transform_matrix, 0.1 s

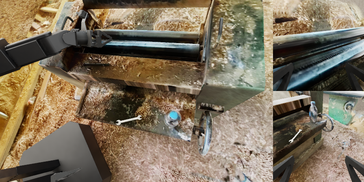R 440 -236 146, 93 -2 -37, -2 -100 0, 99. L 759 258 130, 73 4 -68, 42 -82 40, 99. Camera 758 -264 651, -1 38 -93, 84 -51 -21
right matrix: 0.370 -0.019 0.929 0.440 -0.008 -1.000 -0.018 -0.236 0.929 -0.001 -0.370 0.146; gripper: 0.099
left matrix: 0.539 0.417 0.732 0.759 0.573 -0.818 0.044 0.258 0.617 0.396 -0.680 0.130; gripper: 0.099

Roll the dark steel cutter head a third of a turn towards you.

left matrix: 0.598 0.414 0.686 0.744 0.572 -0.820 -0.004 0.237 0.561 0.394 -0.728 0.106; gripper: 0.100
